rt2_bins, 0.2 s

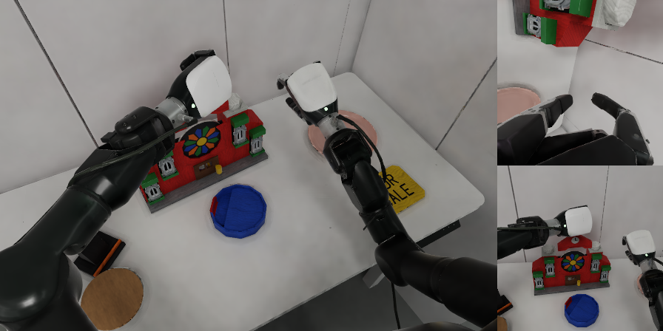R 612 -229 226, 72 -9 -68, 69 21 70, 24, tips -7 130 175, -6 175 177, -9 118 108, -35 125 113, -59 129 105. L 637 -18 312, 87 2 -50, 4 -100 3, 25, tips 8 126 180, 8 174 178, 12 122 112, 39 125 116, 64 129 106. Camera 92 140 789, 53 -28 -80, -46 -89 0

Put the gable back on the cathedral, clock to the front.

0 128 128 128 128 128 128 191 128 128 128 128 128 128 128 128 128 128 128 128 128 128 128 129 127 124 128 130 128 244 128 128 128 128 128 128 128 128 128 128 128 128 128 128 128
